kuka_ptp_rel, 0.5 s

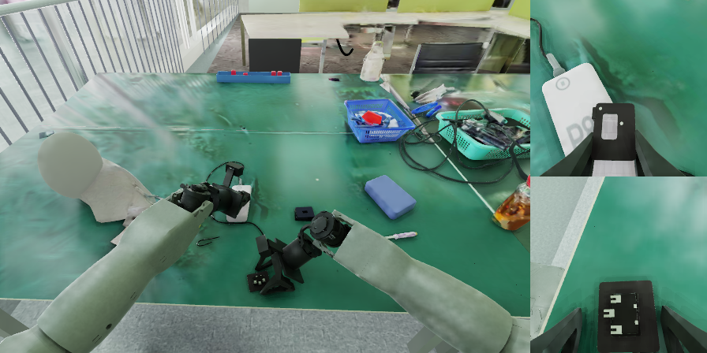R joints -36 -32 55 96 -11 -29 64, 489 65 15, -19 72 -67, 98 20 -6, 62. L joints 32 37 -38 -93 47 46 1, 717 132 65, 65 -43 -62, -54 -84 2, 30. Torso joints -450. Base. Camera 155 61 624, 77 0 -64, -1 -100 0

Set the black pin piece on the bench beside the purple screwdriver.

R: PTP_REL {A1 0.00, A2 0.06, A3 -0.06, A4 0.01, A5 -0.18, A6 0.16, A7 -0.05}
R: GRIP(62.1)
L: PTP_REL {A1 2.01, A2 0.53, A3 -2.81, A4 1.32, A5 3.65, A6 -1.44, A7 -3.34}
L: GRIP(0.0)
